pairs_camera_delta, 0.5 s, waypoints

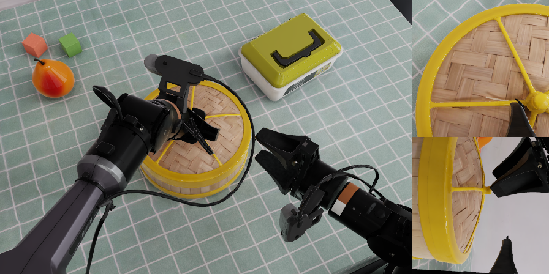R 91 18 686, -76 -50 41, -8 -55 -83, 55. L -35 -32 757, 21 -6 98, 93 32 -18, 33. Camera 772, 0 -49 -87

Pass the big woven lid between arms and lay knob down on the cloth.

R: rotation rx=-0.1 ry=+0.0 rz=+0.0 grip=-1 | L: position x=+4 y=-3 z=+17 rotation rx=+0.9 ry=+0.8 rz=-0.7 grip=-1
